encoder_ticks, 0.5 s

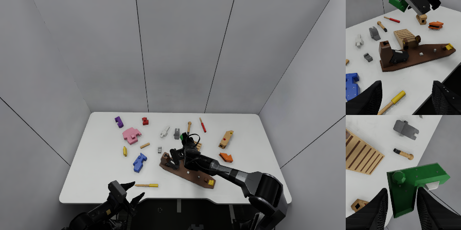R joints 56 103 -76 -53 53 -29, 353 -38 200, 73 -4 -68, 64 40 66, 29. L joints -35 9 -15 -9 37 12, 124 186 214, 65 -62 -44, -69 -72 0, 52. Camera -101 59 970, 63 -2 -77, 0 -100 2
2688,3225,1185,1442,2655,1715,29,1650,2151,1873,1942,2465,2183,52

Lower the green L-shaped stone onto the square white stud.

2767,3200,1290,1428,2712,1550,0,1650,2151,1873,1942,2465,2183,52
